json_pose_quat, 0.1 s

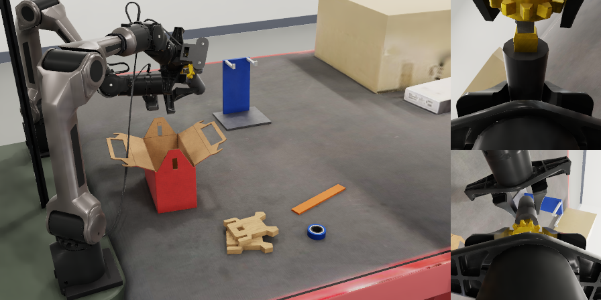R 348 46 257, 54 58 -61, 34 51 79, 47. L 387 108 201, 99 -11 -7, -12 -63 -76, 38. Camera -63 -1136 692, 35 81 -47, 92 -40 0
{"right": {"position": [0.348, 0.046, 0.257], "rotation": [0.184, 0.286, 0.850, 0.403], "gripper": 0.047}, "left": {"position": [0.387, 0.108, 0.201], "rotation": [0.255, -0.645, 0.344, -0.633], "gripper": 0.038}}

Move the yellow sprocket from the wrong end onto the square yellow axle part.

{"right": {"position": [0.354, 0.053, 0.253], "rotation": [0.184, 0.283, 0.850, 0.404], "gripper": 0.040}, "left": {"rotation": [0.256, -0.645, 0.344, -0.632], "gripper": 0.025}}
